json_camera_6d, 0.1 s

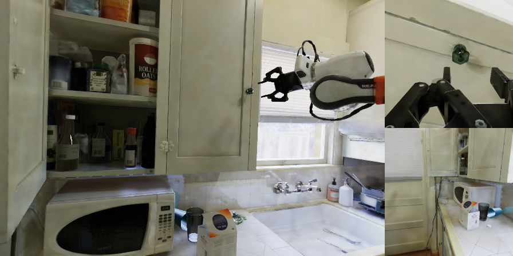R 301 -167 805, -61 7 79, 27 95 12, 56. Camera 551, 4 -100 -2
{"arm": {"position": [0.301, -0.167, 0.805], "rotation": [0.744, -0.288, 0.603, 0.272, 0.955, 0.121], "gripper": 0.056}}

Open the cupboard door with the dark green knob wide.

{"arm": {"position": [0.284, -0.170, 0.833], "rotation": [0.752, -0.292, 0.591, 0.275, 0.954, 0.123], "gripper": 0.056}}
